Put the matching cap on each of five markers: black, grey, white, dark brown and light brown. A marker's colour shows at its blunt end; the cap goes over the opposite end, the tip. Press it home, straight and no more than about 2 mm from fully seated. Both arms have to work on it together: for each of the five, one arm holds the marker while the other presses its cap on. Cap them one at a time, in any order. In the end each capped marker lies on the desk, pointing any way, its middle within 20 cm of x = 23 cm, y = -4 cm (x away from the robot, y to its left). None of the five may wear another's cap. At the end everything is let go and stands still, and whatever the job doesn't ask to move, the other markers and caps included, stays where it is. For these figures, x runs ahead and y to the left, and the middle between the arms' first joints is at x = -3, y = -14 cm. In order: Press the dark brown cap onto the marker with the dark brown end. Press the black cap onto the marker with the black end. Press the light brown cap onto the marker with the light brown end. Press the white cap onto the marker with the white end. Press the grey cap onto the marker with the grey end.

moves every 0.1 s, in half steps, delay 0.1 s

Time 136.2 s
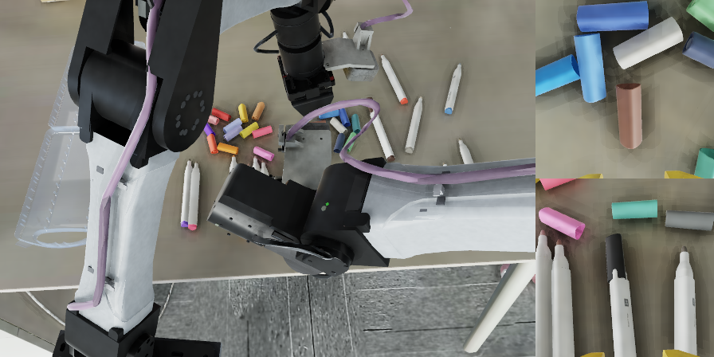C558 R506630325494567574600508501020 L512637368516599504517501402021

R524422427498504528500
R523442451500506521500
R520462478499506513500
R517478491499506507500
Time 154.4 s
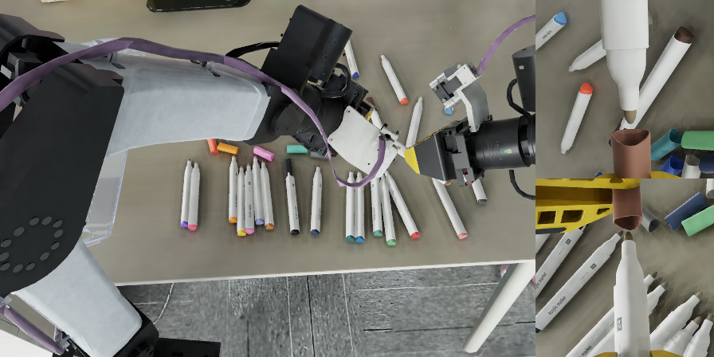C558 R542627337426560532563543565011 L530627351560569539451571450010

L519498479
L520498478
L522498476
L523498475500500497490
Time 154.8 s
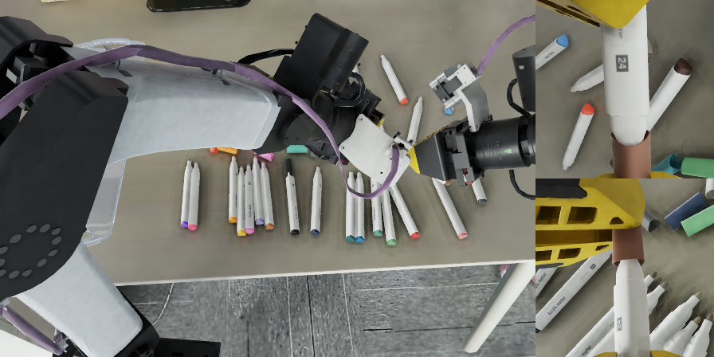C558 R542627337426560532563543565011 L533627347560570539451571449010

L523498475
L524498476
R500496503 L529494475
R499496504 L525492479501504496490
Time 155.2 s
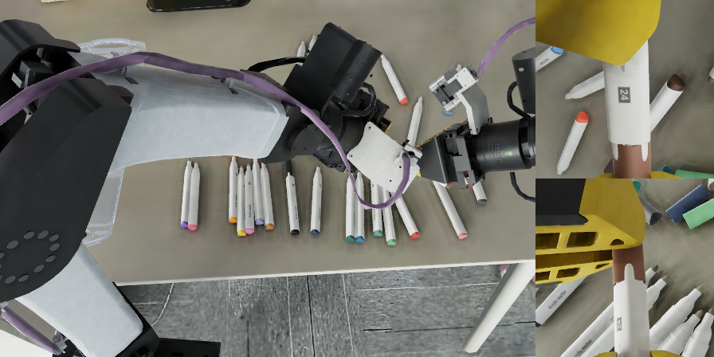C558 R542628337426560530562543565011 L533628346558570540451570448010

R499494507 L523492481501506496490
R499494507 L510492495500508494490
R499494507 L493490510501508493490
R499494507 L495492509500508494490
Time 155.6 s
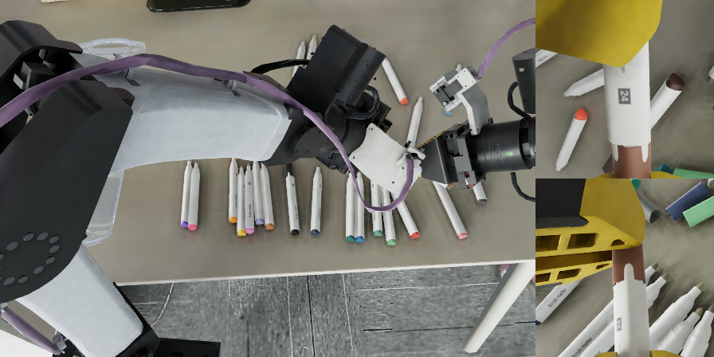C558 R542628337426560530562543565011 L534628346558570541452570448010

R499496507 L500492503500510494490
L500494500498506496490
L500496497498506496490
L500498497497504497490
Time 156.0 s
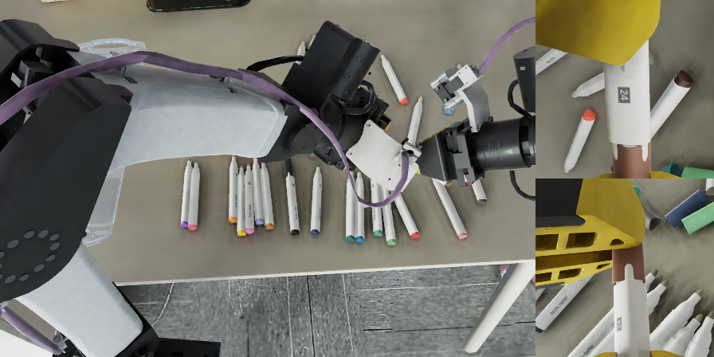C558 R542627337426559532563544564011 L533627347560569541451572450010

L501498496497504497490
L501498496
L500498494
L501498496
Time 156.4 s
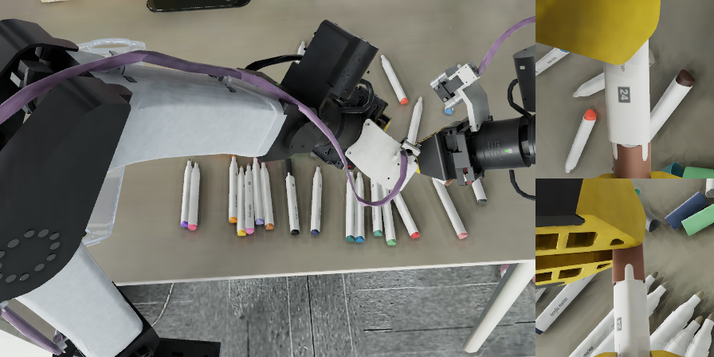C558 R542627337426559532563544564011 L533627347560569540451572450010

L501498496
L501500496
L503498494
L503500494
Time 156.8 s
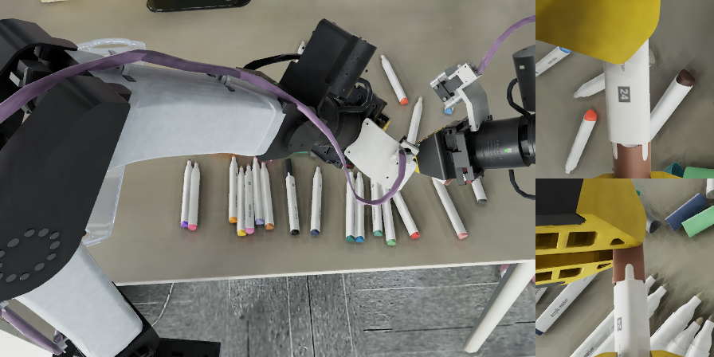C558 R542627338426559532563544564011 L533627347561569540451572450010

L501500496
L501500496499502499514
L501500496499502499513
L500496494500502500511
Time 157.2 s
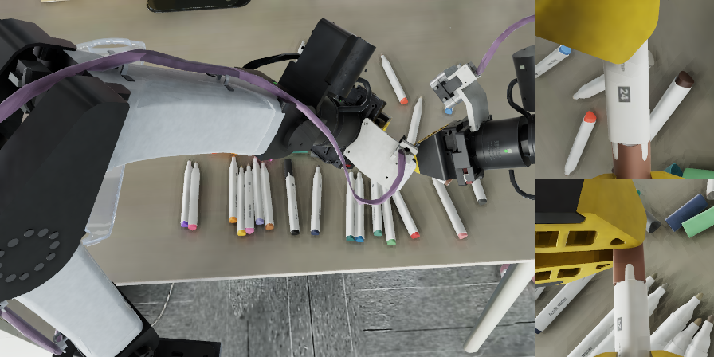C558 R542627338426560532563541566011 L534626346563568537452572450022

L492498500
R498500496 L477492498503494506500
R498500496 L466482496505494507500
R498500496 L449484505499492513500
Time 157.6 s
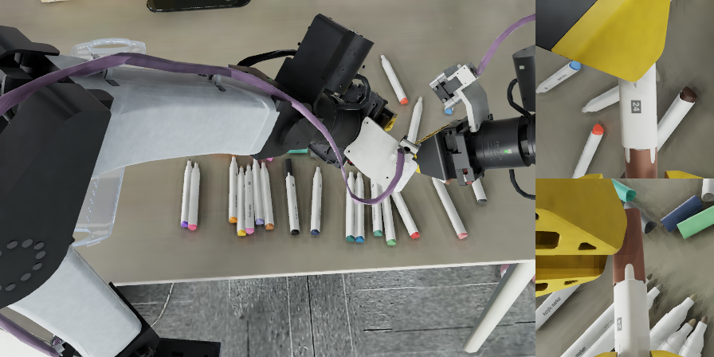C558 R542627338427560532563541566011 L532622344565567536453573450022

L437490518494490519500
R488502492500496500490 L421514544483488530500
R475506485503488497490 L415522566475488536500
R441516470511470491490 L403532585464490545495
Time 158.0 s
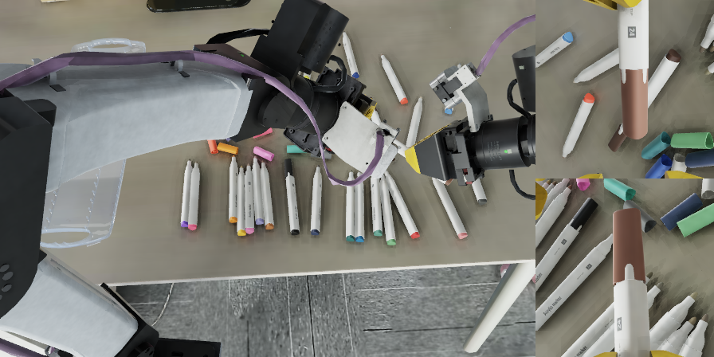C558 R541628337427560531562542566011 L524618349559572535451567444022

R412524457518454486490 L391554587454490553495
R376532443530436482490 L387566573449494556500
R358538435540424480490 L389568553446496556500
R350542430549416482490 L414560529450502549500
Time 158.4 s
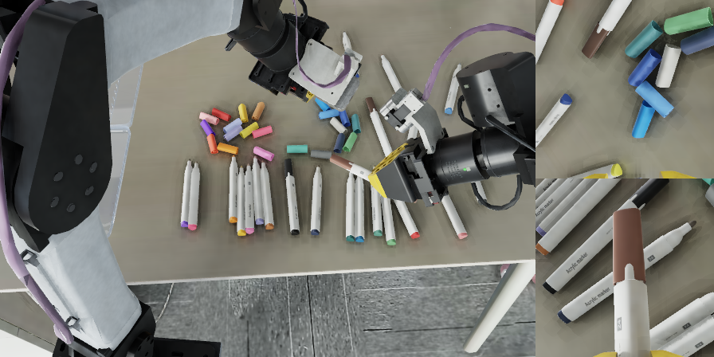C558 R520634327424564512538529588011 L509620369542589521445543428018

R350544430553414486490 L435556514457506544500
R374538442548424492490 L469552493464514540500
R393534451544434497490 L494548483472518537500
R431524466534452499490 L515546481476522535500
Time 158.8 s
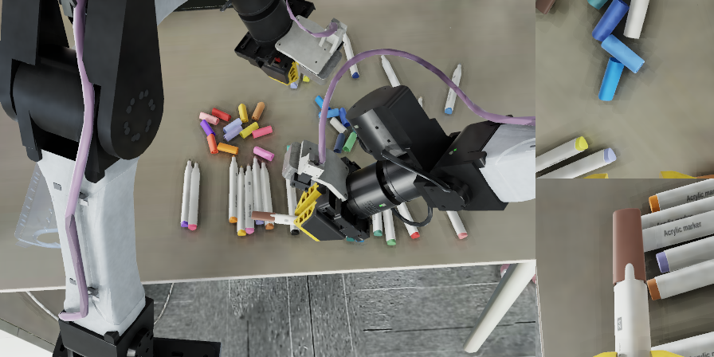C558 R498640317425566496502509600011 L508623373533594507439527426018

R457520476525466499490 L532546480476526535500
R481524485515480498490 L540544483479528535500
R491530492508488500490 L537548483479528535500
R497538494506492500490 L526548480482526535500
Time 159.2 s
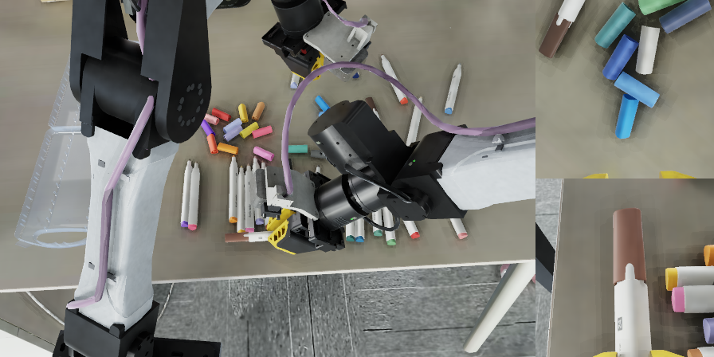C558 R495643315426567493493502600011 L518623373528596499429520433018

R496542496504494501490 L518546481485524535500
R497534494504494501490 L503550481487520532500
R498528493504496501490 L495556482490516529500
R502518491 L482568484490512529500
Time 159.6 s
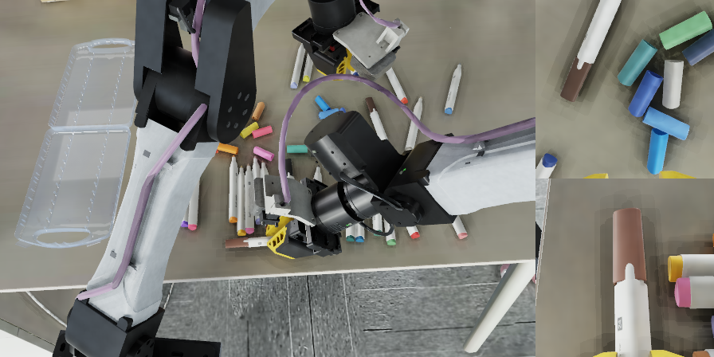C558 R494648316426567493492502600011 L525625372524597494422515439018

R502514491 L477576490490508526500
R502512491501496499514 L477580495490506526500
R504514490501496499508 L477582495490506526500
R504514490501496499506 L477574495491506524500
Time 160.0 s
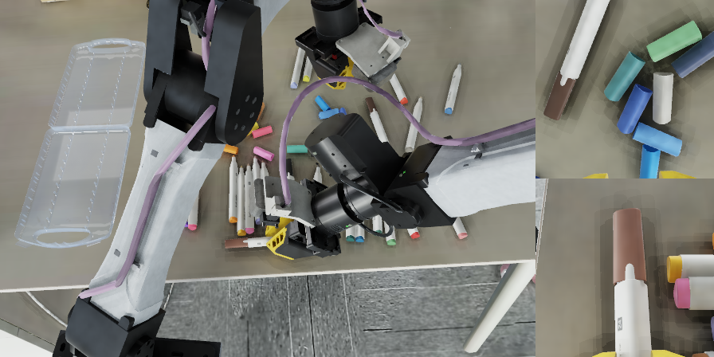C558 R494648316425566494492501600021 L525629371520597490421510440018

R504514490 L479560497494506521500
R504512490 L479548497497506521500
R505506491 L480544495498506520500
R510490495 L480544495498506520500
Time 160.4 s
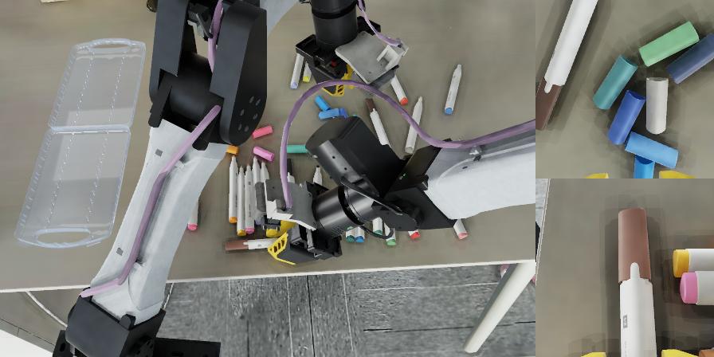C558 R495649315426567493491500600019 L524632371519598489421508440018

R514474499 L481544497497506519500
R528450499501500501500 L483538498498504517500
R544428497503500500500 L486530498496504513500
R563394493509500502500 L489512498498502509500
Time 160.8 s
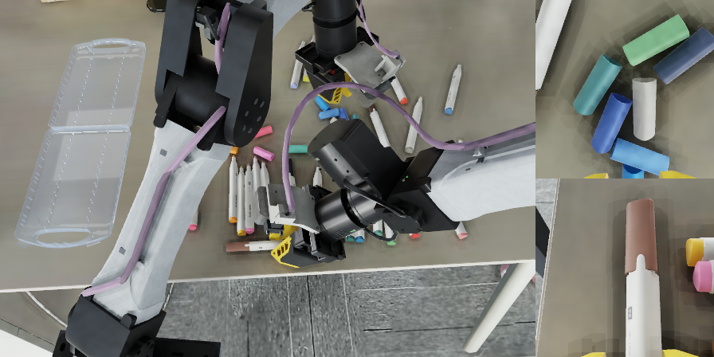C558 R498646313427568493490500599019 L522638371512598487419502441018

R575370498514500505500 L493498499
R586364498516500506500 L499492499
R590372493516500504500 L500494500
R577406490511498500500
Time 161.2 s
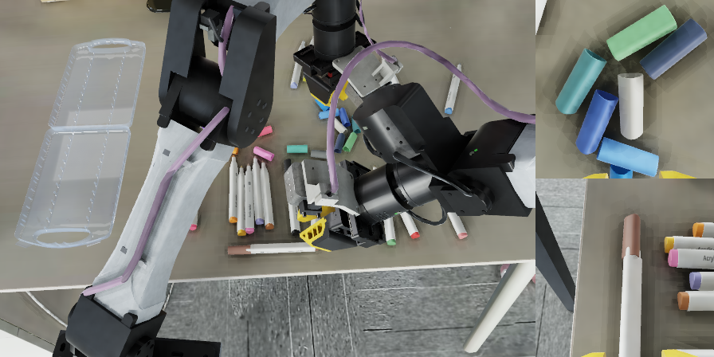C558 R508627314424565499491491599019 L522637370510599487419501442018

R563434487506498497500
R542468487
R528488487
R517492491
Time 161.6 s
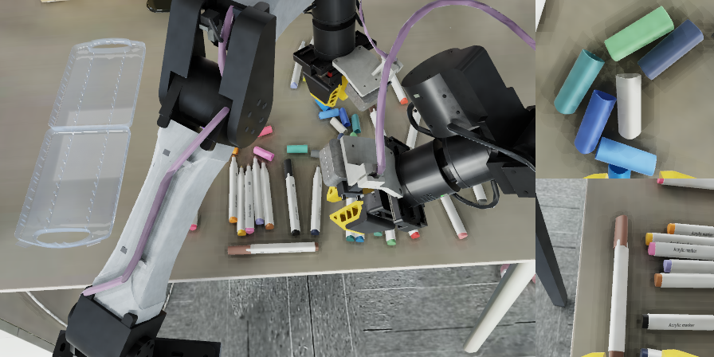C558 R514620313425566501490487599019 L522637370510599487419501442018

R514488494
R511484497
R508482497
R507482498
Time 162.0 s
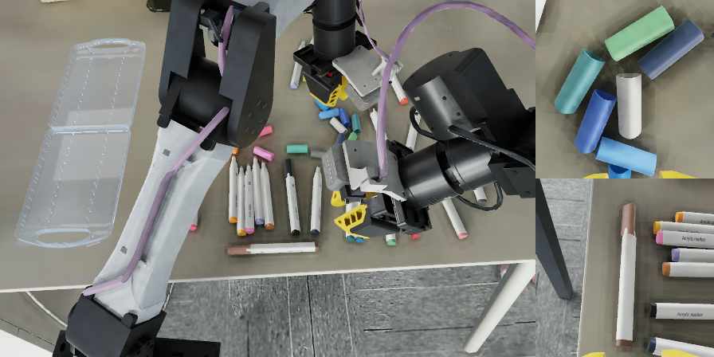C558 R516621313426567500490488599019 L522637370510599487419501442018

R503484497
R501492499
hold
hold
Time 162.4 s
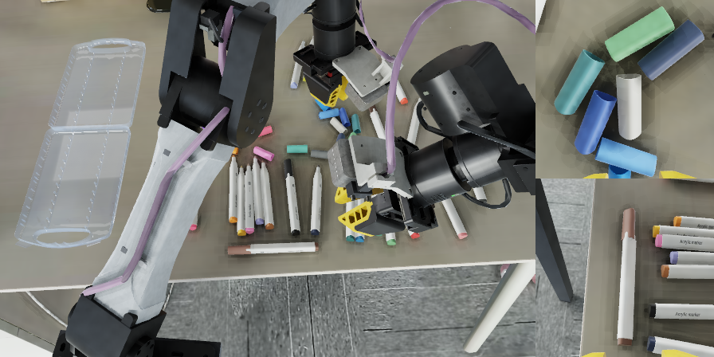C558 R516619312425566500490488599019 L522637370510599487419501442018

hold
R503500506500508500500 L501502501
R506500511500516500500 L501506501
R518502525497538500500 L501514501
R524500541496558502500 L500524500
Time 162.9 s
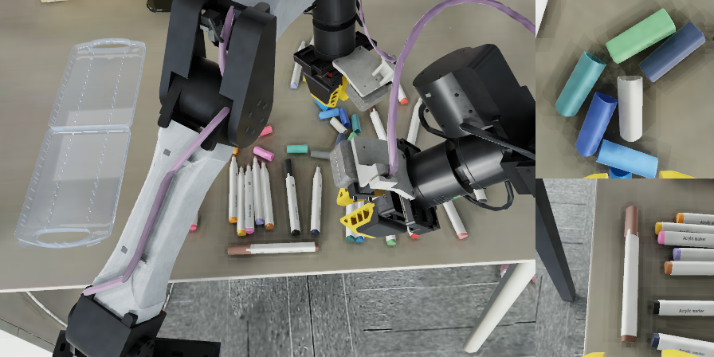C558 R517620312425566502494490599019 L522637370511599487419501442018

R537500561493584505500 L500536500
R543498577492602506500 L500542500
R549498588492616509500 L503538506
R549496591492624512500 L506536508506500497500
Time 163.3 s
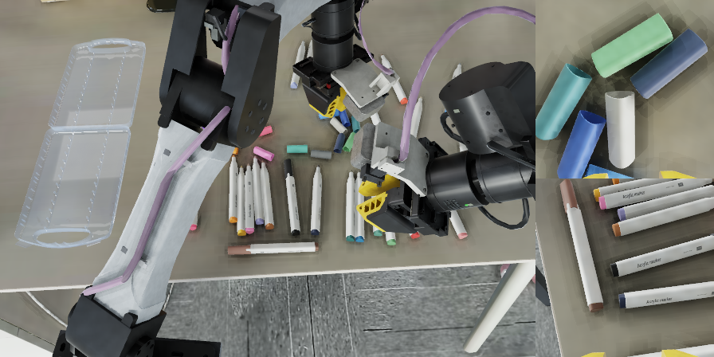C558 R526622321434568532539495592019 L521645369509598484419498442018

R555496591493628513500 L506530508507500495500
R561494591494630516500 L506524508507500495500
R566496591498632517500 L505514507506500497500
R569500590498632517500 L505502510508500497500
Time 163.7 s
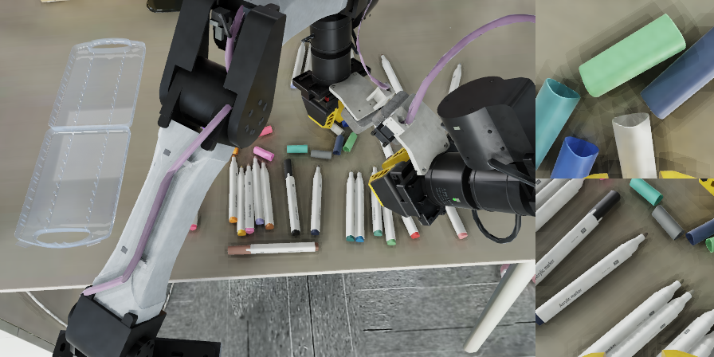C558 R533622329454569557579501562019 L521649369509598484419498442018

R569502588501632517500 L506500511508500497500
R574500582502632515500 L505498507506500497500
R575500572506626514500 L503494506
R575502563507618510500 L500494503
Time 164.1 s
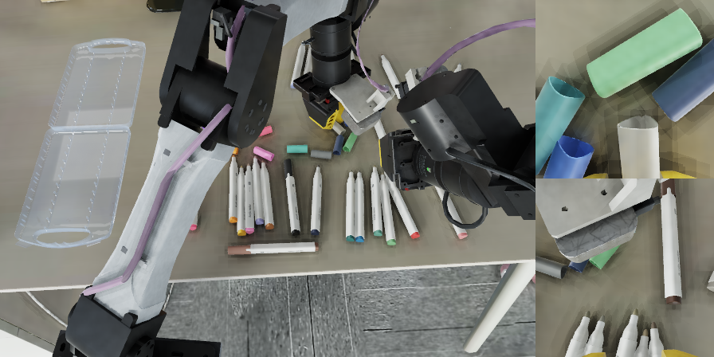C558 R540623342492569572599510501019 L522650370510598485419500442018

R570504548509598505500 L499498501
R562504536510580501500 L496500499
R552502520508554497500
R537498513508534494500 L496502499
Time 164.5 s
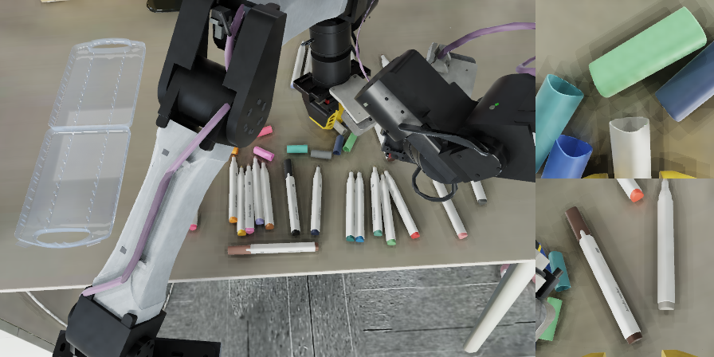C558 R546624346512570571594514470019 L522650370511598486419501442018

R526498507510520493500
R519496509510514493500
R515496511511512491500
R515496511509510490500
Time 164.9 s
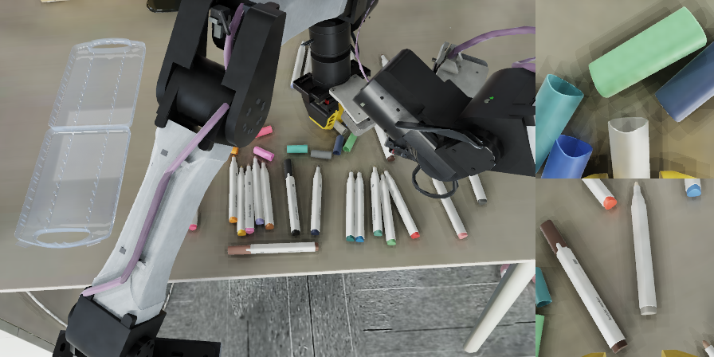C558 R548624346517569570592514464019 L522650370511599487419501442018

R510498509508508491500
R506496508505506494500
R503494506504504496500
R502494504
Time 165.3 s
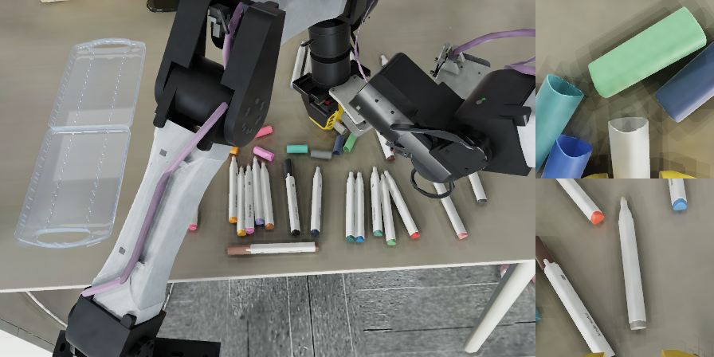C558 R549623348521566572591512461019 L522650370511599487419502442018

hold
hold
hold
hold
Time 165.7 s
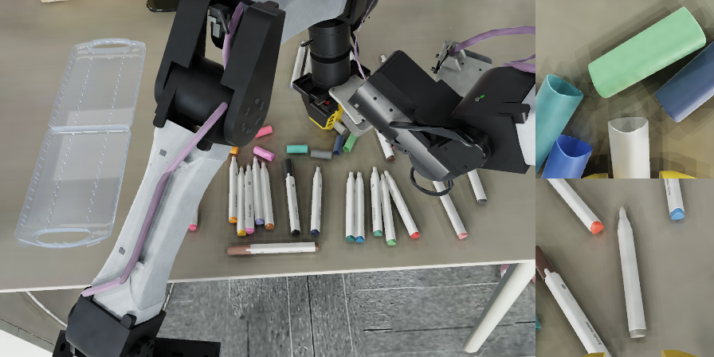C558 R549623348522566572591512461019 L522650370511599487419502442018

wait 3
L499500499499500501482
L499500499499500501482
L501498501501500501489
L501496501500500500490
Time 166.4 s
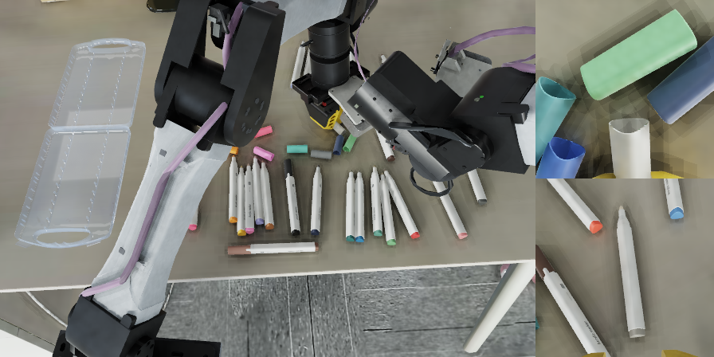C558 R549623348522566572591512461019 L521650369511598486418501442011

L501478501501500501490
L500460503
L500434503
L502412507
L500416503
L496430496501498499490
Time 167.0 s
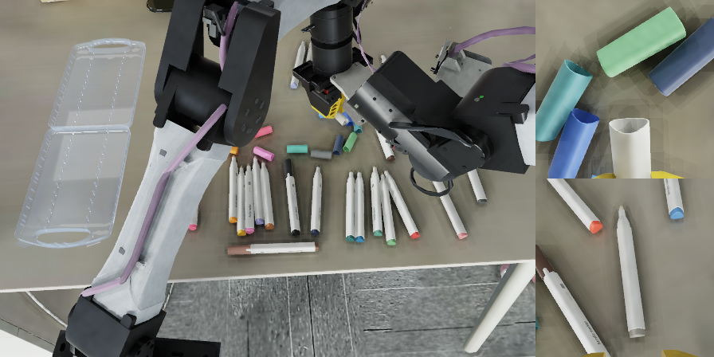C558 R549623348522566572591512461019 L522641371511599488419503442011

L484454488501496496490
L480462487505494491490
R502508510500498500512 L477450487515490481490
R505516521499498499512 L477432501528486469490
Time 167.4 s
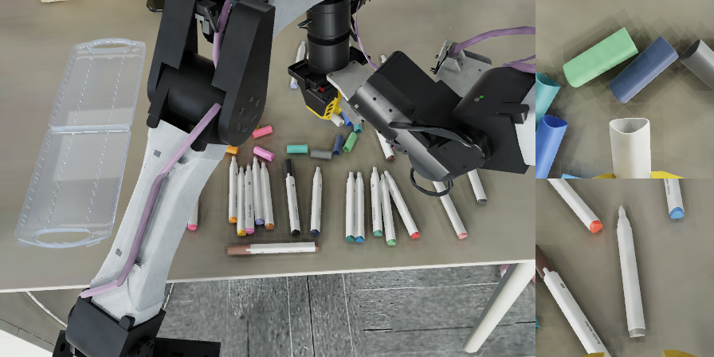C558 R549624348522566572592512461026 L517640363510598484419498441011

R511538550497494494507 L475422512538480459490
R519558577495492490500 L478420521543478456490
R523570600495488487500 L485428525543478456490
R519572610498484487500 L493434526542480457490
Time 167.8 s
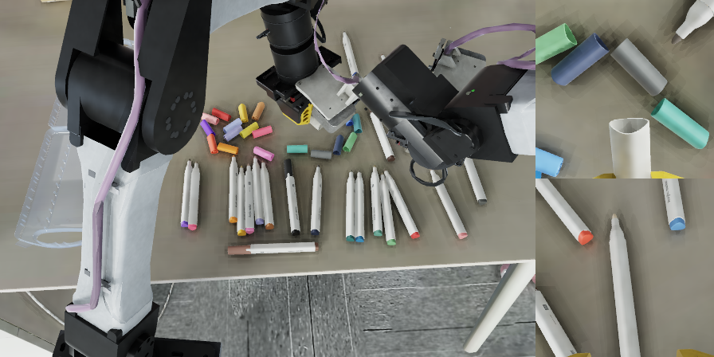C558 R554633357526568569592505461030 L509633360523597496425515435011

R504550596502484491500 L500442527537484463490
R495530579504484496500 L503446530533486467490
R487510550506486500500 L511452532526490475490
R483504530507490501500 L515458530520494481490
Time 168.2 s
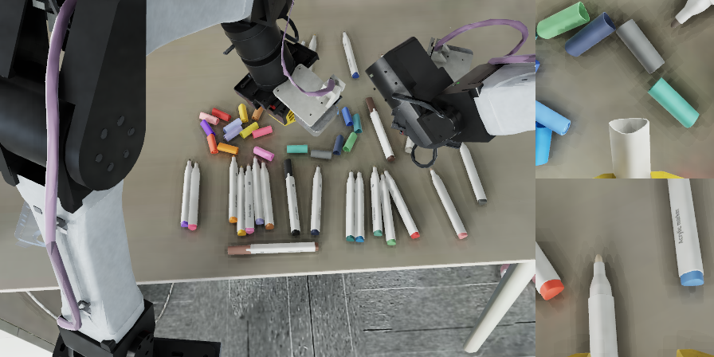C558 R558642369526568568594499465030 L506629359533594508432530433011

R485510516506492503500 L517462529516496485490
R489522512504496501500 L514466523515496487490
R492522506 L512468519511496488490
R494520503 L511468518511496488490
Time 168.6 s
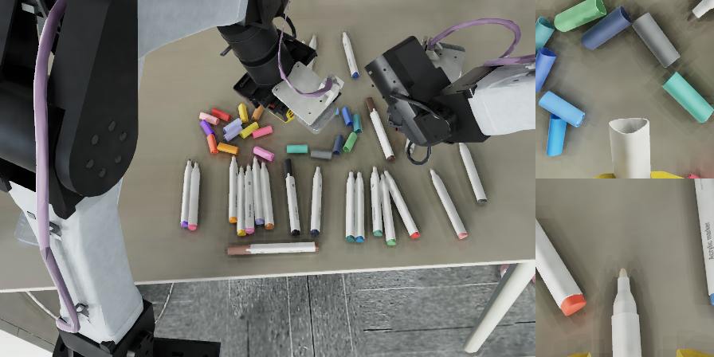C558 R556644371525567570594500467030 L506629360535593511433533433011

R496510502 L509468517511496491490
R497506500 L506474514508498494490
R497506500 L505486510504498496490
R499506499 L502494507
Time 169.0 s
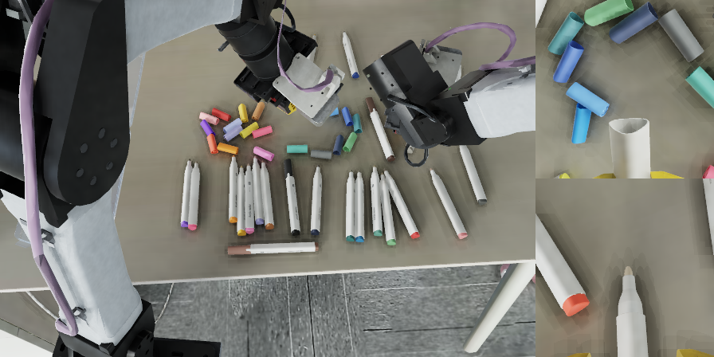C558 R556645371524567570594501467030 L507625362539591515436539434011

R500508497 L500498506
R500508497 L502498504
R500508497
R500506497
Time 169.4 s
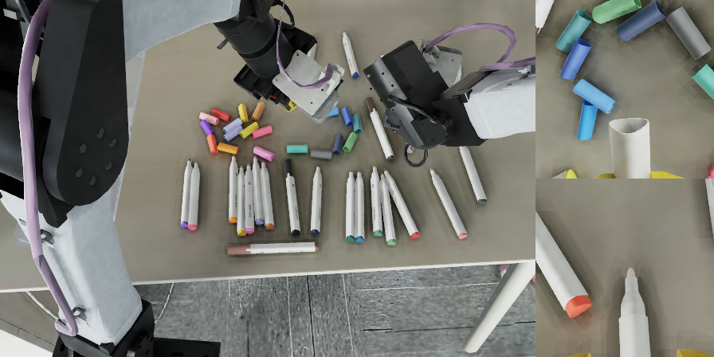C558 R556645371524567571594501467030 L507624363540590516436540434011

hold
L501504499
L501504499
L500504497
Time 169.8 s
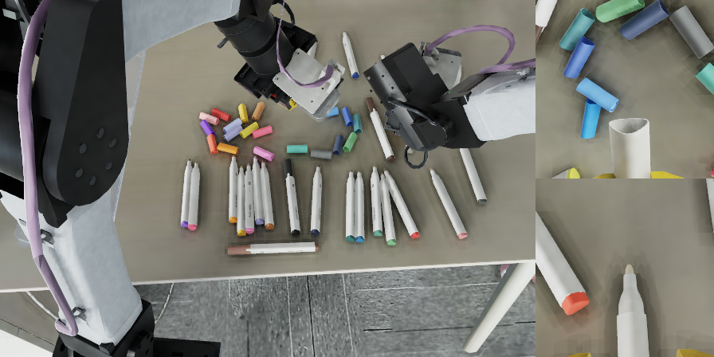C558 R556646371524566571595501467030 L508624363540590516436540434011

L499504499
L500506497
R499504499 L500506497
R499506499 L500506497
R500514500 L500504497
R500520500 L499504499
R500522500 L499504499
R500520500 L499504499
R499512501 L500504497
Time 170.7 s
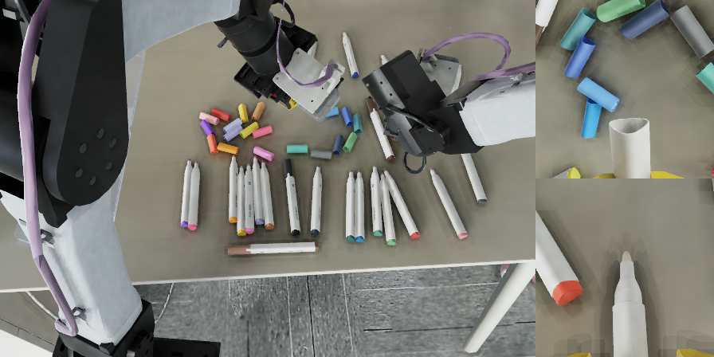C558 R556649371524567570595500468030 L508624363540590516436540434011

R497506503 L499504499
R497500503 L499504499
L499504499
hold
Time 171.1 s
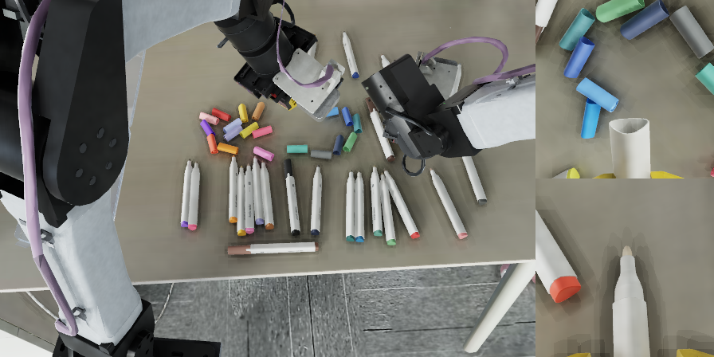C558 R556650371524567571595501468030 L508624363540590516436539434011

hold
hold
R499500501500500500469
R499500501500500500469
R500500500500500500487
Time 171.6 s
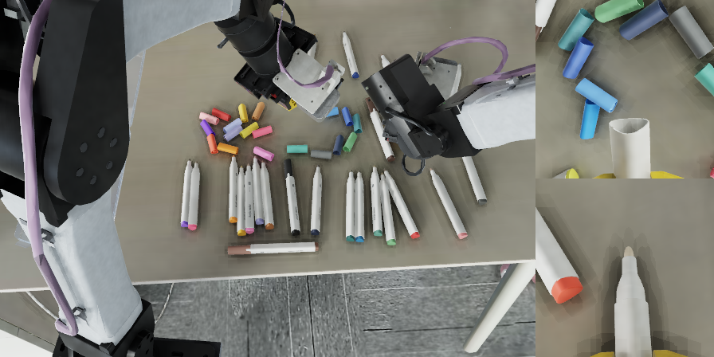C558 R556650371524566571595501468011 L508625363540590516436539434011

R500500500500500500489 L501502499
R500486500500500500489 L506502497504500498490
R500472500500500500489 L508502497506500497490
R500440500 L514504494510500493490
R500410500 L524496495514500488490
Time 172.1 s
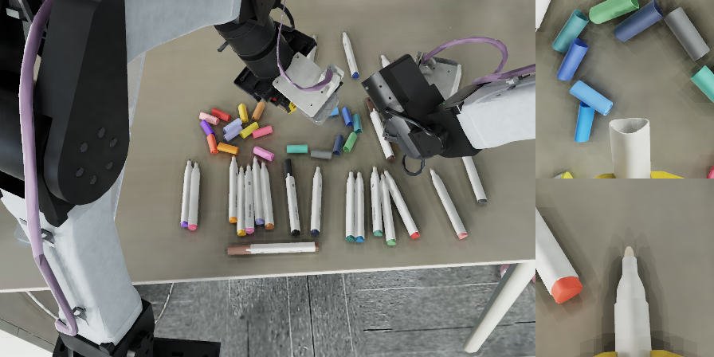C558 R556650371524567570595500468011 L507627362540591515436539433011

R500384500 L532488494519500482490
R496366504506498505490 L538474500526500478490
R491386495507488510490 L541466502529500475490
R491416481506480511490 L543464504530500473490
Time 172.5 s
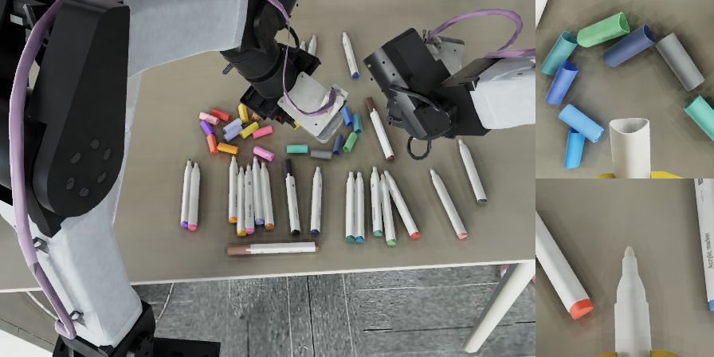C558 R555635371522567571595501470011 L511630359545587520438546436011

R483446457505458515490 L545466504530500473490
R472462442507440522490 L545466504529498475490
R455462431507420534490 L547464505529498472490
R436448433510406545490 L546462507529498472490
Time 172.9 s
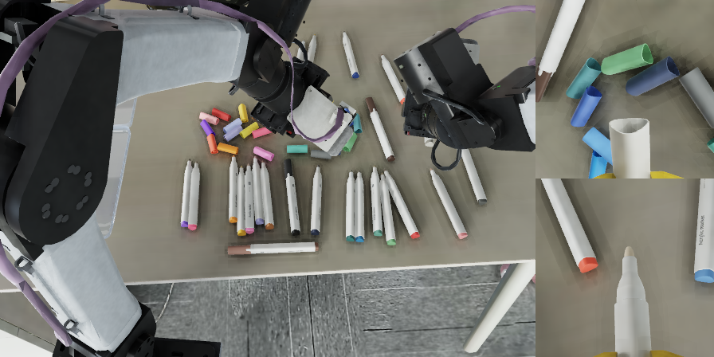C558 R554636358497571570600508496011 L516631356551581527442556441011

R423438433508396551490 L543462507529498472490
R423436430507392552490 L543460507529500475490
R423440427502394548490 L543458504526500478490
R427446420498398544490 L541456502523498481490
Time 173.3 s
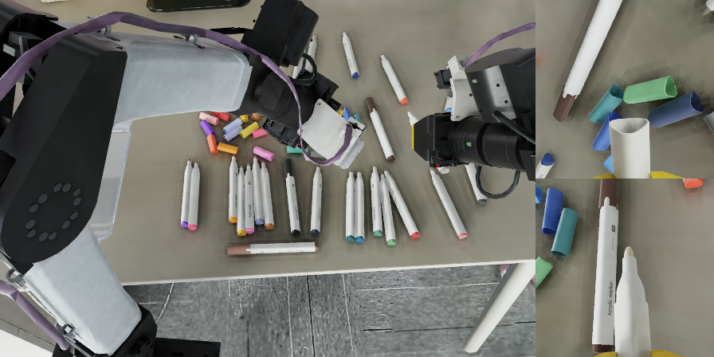C558 R548633348453569555588529538011 L521632354557576532446564445011

R437452429499414537490 L534458501519498482490
R451456436499430531490 L526460502518496486490
R467462453500452521490 L517462505515496489490
R480466468502470515490 L512464508514496491490
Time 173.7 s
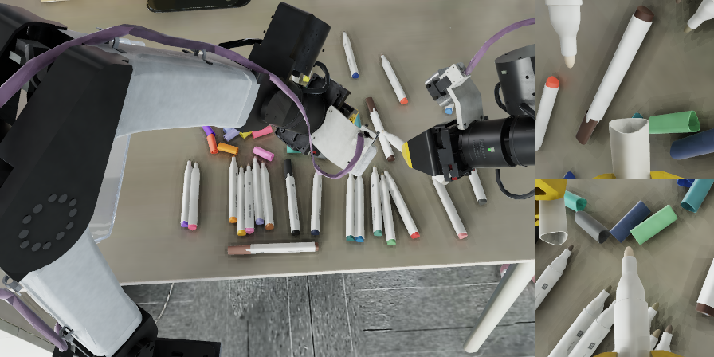C558 R542631340432564536569541560011 L524631353560573534448567447011

R489468482503484511490 L507464510512496492490
R494468492506490508490 L506466511512496492490
R497470497506494508490 L505466510512496492490
R499470499506494508490 L505466510512496492490
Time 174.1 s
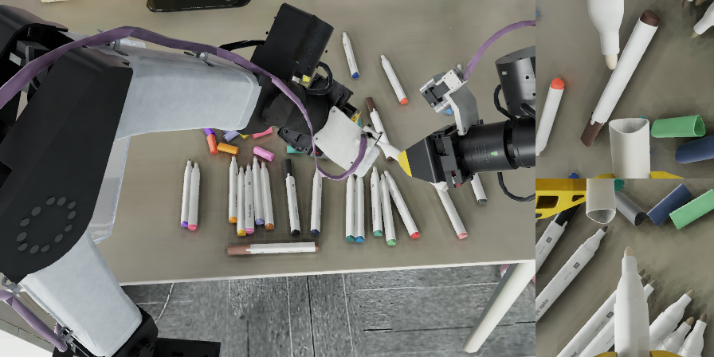C558 R540631338429563531565542563011 L524630353560572535449568447011

R499472501505496507490 L506470508511498494490
R499480501504498504490 L505482507506498497490
R497490500 L503496503
R499496501
